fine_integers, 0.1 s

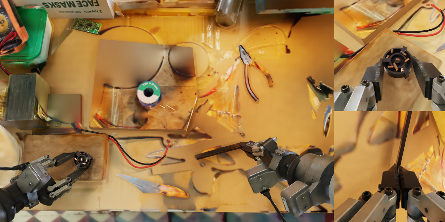R 480 -124 19, 43 47 -77, 69 37 62, 5. L 442 223 42, 53 -58 -62, -74 -67 0, 34. Camera 320 -16 845, 28 6 -96, 1 -100 -6
47968,-12442,1896,13522,24683,9852,493,44201,22331,4190,23282,-10360,11287,3437

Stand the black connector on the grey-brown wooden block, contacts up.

47771,-12136,1781,13464,24717,9902,0,43973,22347,3973,23289,-10407,11197,0
